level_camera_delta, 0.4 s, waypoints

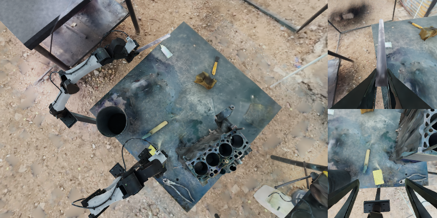R -39 934 -100, 35 88 33, 71 -1 -71, 98. L -175 1046 539, 62 65 44, 57 0 -82, 22. Camera 1249, 0 99 16, 100 0 0

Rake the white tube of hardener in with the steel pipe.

R500500500 L500491498502501498478
